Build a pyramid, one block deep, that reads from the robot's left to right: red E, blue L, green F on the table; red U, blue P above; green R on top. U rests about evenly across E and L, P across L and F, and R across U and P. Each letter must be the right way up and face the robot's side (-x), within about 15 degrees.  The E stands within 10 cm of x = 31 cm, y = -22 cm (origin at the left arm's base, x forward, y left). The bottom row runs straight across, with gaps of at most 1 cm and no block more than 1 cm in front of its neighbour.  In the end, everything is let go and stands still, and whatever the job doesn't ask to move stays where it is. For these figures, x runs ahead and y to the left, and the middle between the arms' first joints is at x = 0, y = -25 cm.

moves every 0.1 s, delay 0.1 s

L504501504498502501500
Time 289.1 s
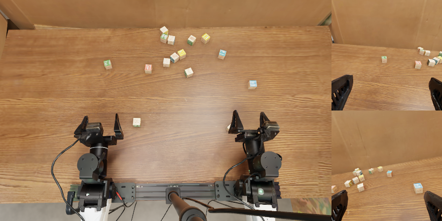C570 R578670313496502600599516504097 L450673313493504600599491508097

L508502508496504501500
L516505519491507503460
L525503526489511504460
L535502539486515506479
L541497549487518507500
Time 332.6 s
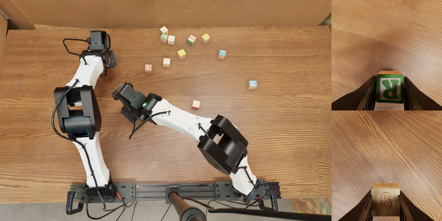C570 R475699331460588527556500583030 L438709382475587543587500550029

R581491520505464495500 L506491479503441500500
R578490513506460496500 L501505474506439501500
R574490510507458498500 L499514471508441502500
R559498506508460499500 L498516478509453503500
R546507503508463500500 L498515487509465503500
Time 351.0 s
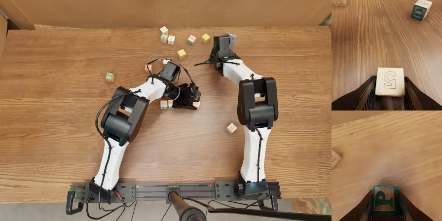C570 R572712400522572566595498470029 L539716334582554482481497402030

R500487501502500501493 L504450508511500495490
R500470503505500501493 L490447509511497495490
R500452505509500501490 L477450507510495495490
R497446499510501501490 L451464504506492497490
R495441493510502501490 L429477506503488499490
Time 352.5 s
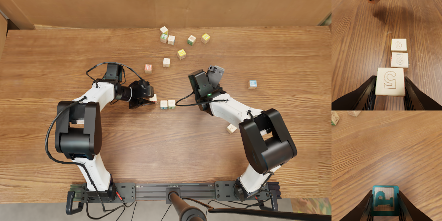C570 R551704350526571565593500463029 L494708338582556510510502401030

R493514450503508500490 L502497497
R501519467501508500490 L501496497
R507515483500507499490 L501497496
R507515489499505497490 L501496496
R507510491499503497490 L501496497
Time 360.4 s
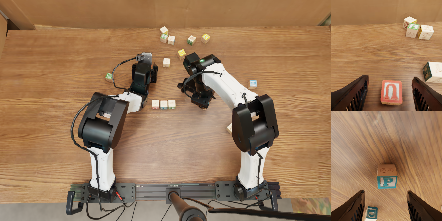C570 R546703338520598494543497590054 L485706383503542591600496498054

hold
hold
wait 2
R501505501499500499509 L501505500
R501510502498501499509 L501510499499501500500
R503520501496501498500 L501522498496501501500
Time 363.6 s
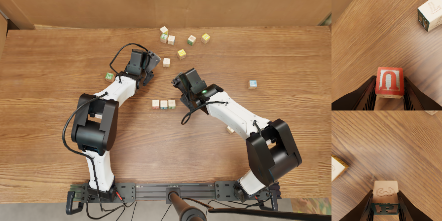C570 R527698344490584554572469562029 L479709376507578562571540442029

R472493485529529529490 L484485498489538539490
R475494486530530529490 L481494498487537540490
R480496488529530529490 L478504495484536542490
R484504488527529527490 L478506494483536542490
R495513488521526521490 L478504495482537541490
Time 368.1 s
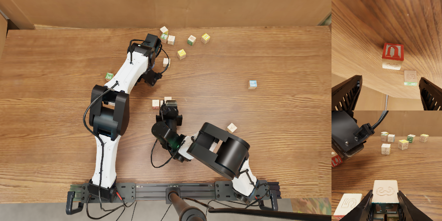C570 R509704336496526596600497505029 L465704369464590526468514406072

L502472507517453468500
L503475506516449466500
L506475505515448465500
L507473506514447465500
L508470507513447466500
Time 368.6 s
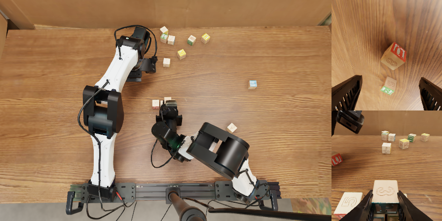C570 R509704336496526596600497505029 L465705367482596519531524408072

L508467508512448467500
L508465508511448467500
L507468507509455471500
L507474506508461475500
L506493505504473483482
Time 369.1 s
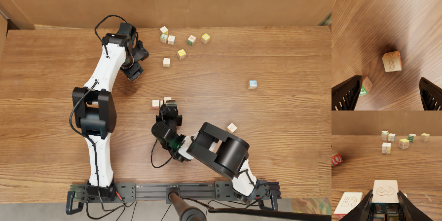C570 R509704336496526596600497505029 L467702368502598521582511444072

L504508504500483489482
L502511504499491493491
L500515504498494496500
L499513503498496497500
L499507503499496497500
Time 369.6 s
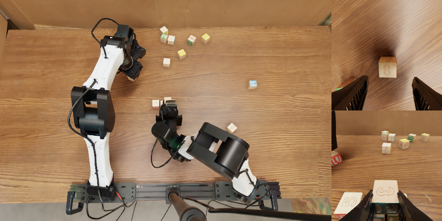C570 R509704336496526596600497505029 L468707367506598519589504454054

L500500505501497497500
L499498505502497497500
L499498505502497498500
L499498505502497498500
L499498503501498498500
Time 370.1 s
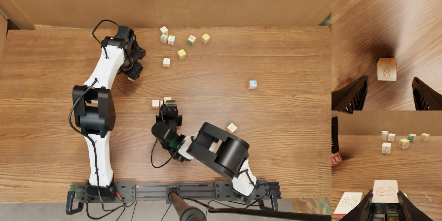C570 R509704336496526596600497505029 L468707368506598519589503455054

L500498503
L500499502
L501499502
L501499502
hold
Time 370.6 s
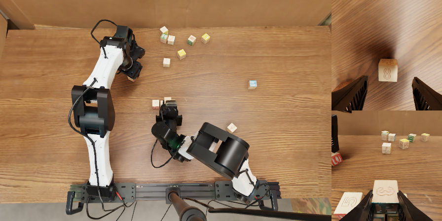C570 R509704336496526596600497505029 L468707368508598519590502456054

hold
R500500500500500500540 L499504501
R500500500500500500540 L499509502499500501500
R500499501500500500527 L497519500496500501500
L496529498494499502500
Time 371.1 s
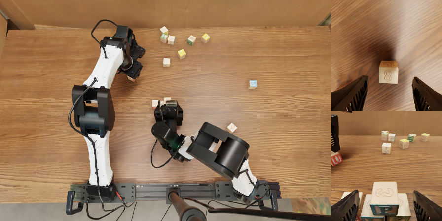C570 R509704336496526596600497505070 L468709369508598519590501456054

R498491501501500502500 L496525499496499502500
R497482502502500504500 L497516501498500501500
R496464503505500508500 L497506502500500501494
R494445504508500513500 L497503500499500501494
R505443508509504514500 L497502500500500501490
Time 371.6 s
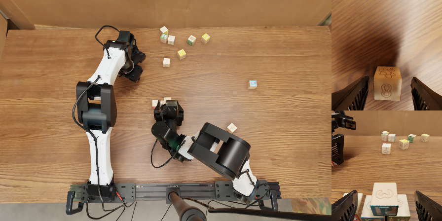C570 R508699337495524597600500505072 L468716368507599514590500457049

R517452511508507511500 L498501501500500501493
R543467519506514508500 L498501500500500501490
R565473527505520506500 L498501500500500501493
R581476531505524505500 L498501500500500501483
R584477530505524505500 L498501500500500501486
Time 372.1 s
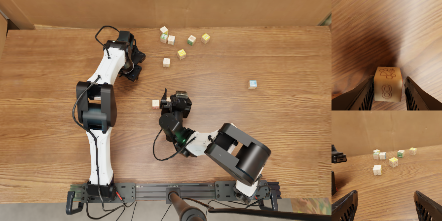C570 R523688344509517598599508489072 L468717368507599514590500457030

R584478527505523505500 L498493502502500501492
R583478526505522505500 L498485504504500501493
R582478526506522505500 L499468507508500500493
R581478525506521505500 L499452509511500500490
R572478523506519504500 L505446502512507500490
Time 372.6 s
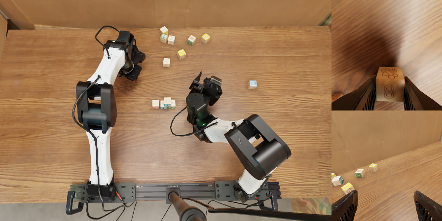C570 R557684355540515590590512458072 L468716368507599515590501457030

R562476523507516504500 L511443495512515501490
R542476519507510504500 L527450472509531503490
R529481515505507503500 L541462452505544505490
R514486509503503502500 L554468438503554506490
R507487507504501502500 L558468435504559505490
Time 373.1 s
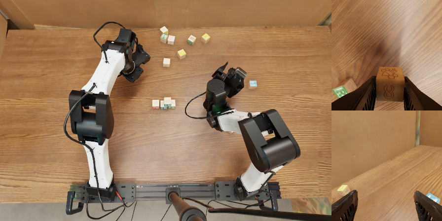C570 R574680360554513583581515444072 L476702357510598519571506430030

R503489505504500502500 L551470438504557504490
R503489505503500502500 L546473441504554503490
R503489504503500502500 L534487456501542502490
R503489504503500502500 L525500469499531501490
R503489503503500502500 L516509481497519500490
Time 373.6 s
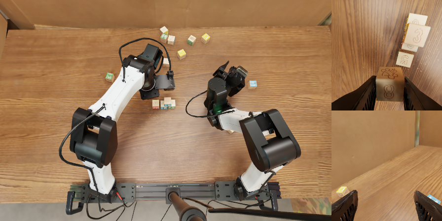C570 R575680361554513583581516444072 L493697339514598513518510402030

R502491502503500501500 L511513487496512499490
R501492501 L508510491497507499490
R500494501 L507509491497505499490
R500495500 L506505491498504499490
R500496500 L507503492498504499490
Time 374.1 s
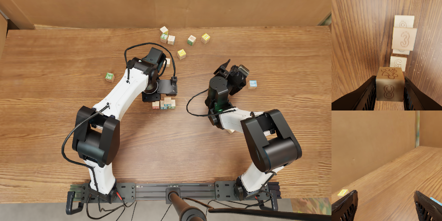C570 R575678362554512583581518445072 L493700338514598511513509401030

L507503491498504499490
L507503491498504499490
L505502492498504499490
L503500496
L501499498
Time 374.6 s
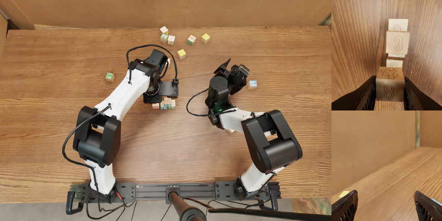C570 R575678362554511583581519445072 L495701336515598509509507401030

hold
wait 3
L501504499499500500490
L504509499498500500490
L505515498496500500490
L506520499495500500490
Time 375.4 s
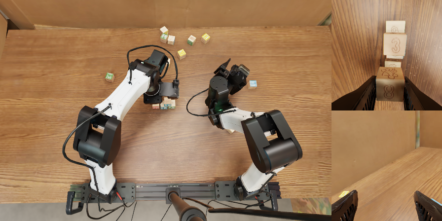C570 R575678362554511583581519445072 L496703335516599506508504400030

L506520499496500500490
L506516501497500500490
L505512501
L504510502
L503506503
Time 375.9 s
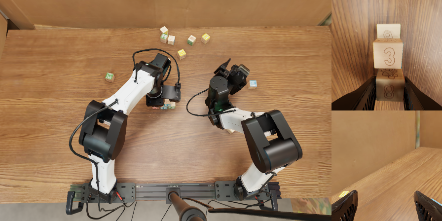C570 R575678362554511583581518445072 L497708334515599502507501400030

L502505502
L501504502
L501504502
L501504502
L501504502
L500504502
L500502501
hold
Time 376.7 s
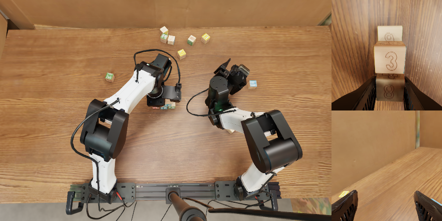C570 R575678362554511583581518445072 L497709335515599502506501400030

hold
hold
L500500500499499500540
L500500500499500500540
L500499500500500500526
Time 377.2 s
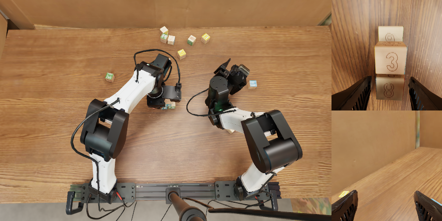C570 R575678362554511583581518445072 L497709335515599501507500400068

L500498501
L500489503503500499500
L501480504505500497500
L502462506510500495500
L503444508515500493500
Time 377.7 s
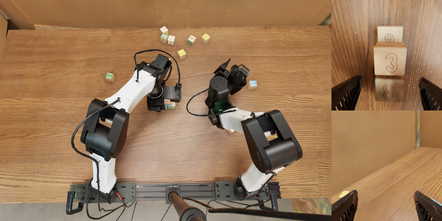C570 R575678362554511583581518445072 L498708335516599502507501400071

L492443512515501497492
L480454513513502503492
L457473522509504514495
L434481534508506522500
L420485545509507528500
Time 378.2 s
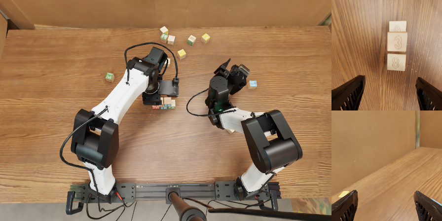C570 R575677362554511583581518445072 L489694339511599512506512401063

L414495547507509533500
L412500543503510536500
L411498542502511538500
L411495542502510538500
L411493541501510538500
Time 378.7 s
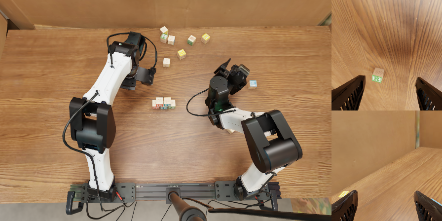C570 R575677362554511583581518445072 L457696357475595517494516401063

L424494535500509535500
L436495531499508532500
L462506520497507521500
L480517514496505511500
L491520508496503505500
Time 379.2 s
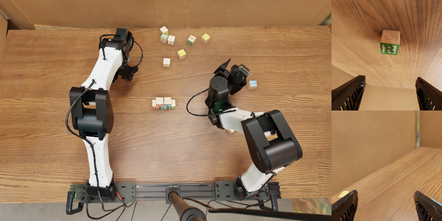C570 R575677362554511583581518445072 L438701367451585518482510402063

L495518506497502502500
L495507506
L495499505
L495496505
L495495505
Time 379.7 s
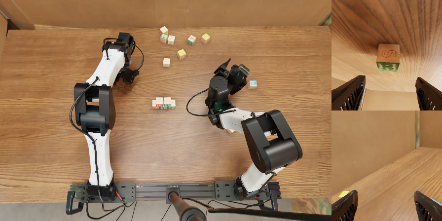C570 R575677362554511583581518445072 L438707367451586515481506402063

L495496505
L495495505
L495496505
L495496504
L496498502
L497499501
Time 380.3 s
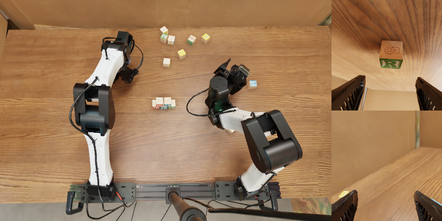C570 R575677362554511583581518445072 L437706368451585516480507402063

hold
hold
hold
hold
hold
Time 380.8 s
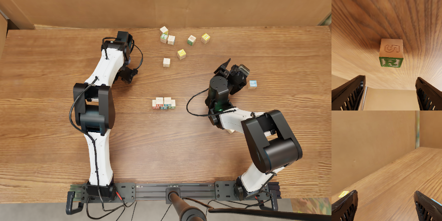C570 R575677362554511583581518445072 L437706368450585516480507402063

L501504500499500499500
L502509500
L504519499497500497500
L506527498495500495500
L507526497495500494500
L507521498497500494500
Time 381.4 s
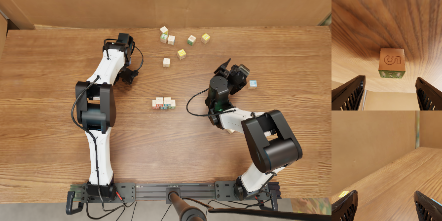C570 R575677362554511583581518445072 L437713368451586513480503402063

L506510499499500495493
L505505498499500496493
L504504497499500497490
L504504497499500497493
L504504497499500498489
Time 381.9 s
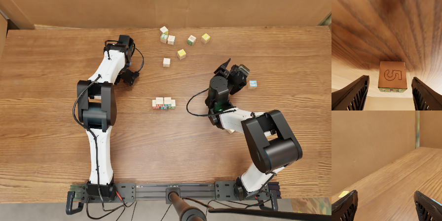C570 R575677362554511583581518445072 L438714368452587513480504402050

L504505497499500498492
L503504497499500498489
L503504497499500498493
L502504497499500499483
L501503497499500500486
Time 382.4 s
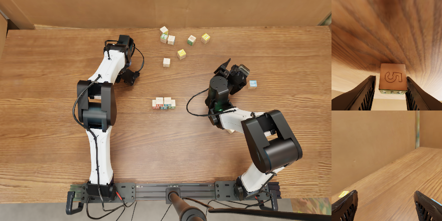C570 R575677362554511583581518445072 L439715369454588513480504402029

L501495499501500500493
L501487501503500500493
L501470504507500499493
L501453507511500499490
L508449504517494494490
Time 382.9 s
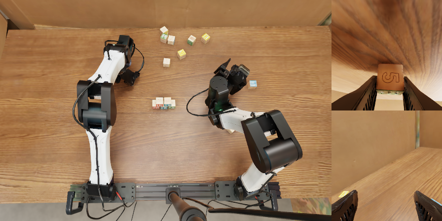C570 R575677362554511583581518445072 L439714368455588514480505402029

L514448502522489489504
L530458491527479480500
L544468482530473472490
L555474475531468466490
L564474474532466462504
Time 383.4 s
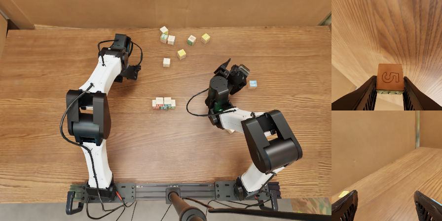C570 R575677362554511583581518445072 L448704364469589533507537407029

L564475473531464460500
L562476471530463458490
L560477470528463457490
L559477469527463456504
L557477470527464455500
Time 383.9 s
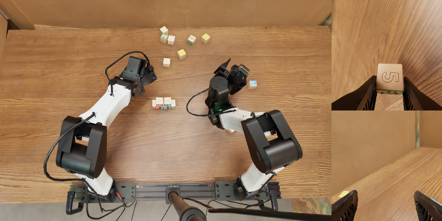C570 R575677362554511583581518445072 L475700354493579561562551440029

L553478470526464454490
L547480470525464454490
L542480470524463454490
L532483474522465458504
L522485479520467462500
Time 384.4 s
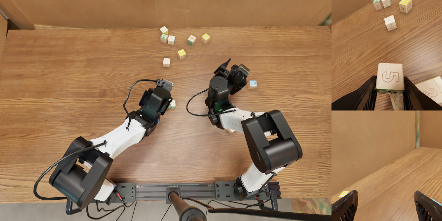C570 R575677362554511583581518445072 L501697342508555583596517480029

L506491489514473473490
L496500495508479483490
L491503498504486491504
L492499500503491495500
L496495500503494497500
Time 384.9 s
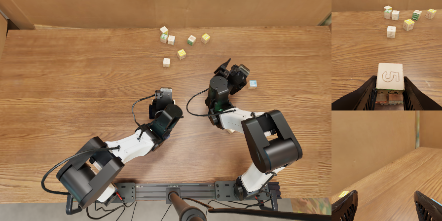C570 R575677362554511583581518445072 L504696339501545589600495502029

L498495500502496499490
L499496499502497499490
L499495500502497500504
L499496500
L499496500
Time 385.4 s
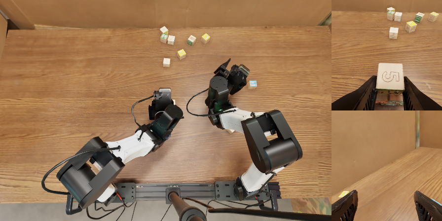C570 R575677362554511583581518445072 L503695339499544590600494505029

L500497500501499500490
L501498500
L501498501500500500504
L501498501
L501498501
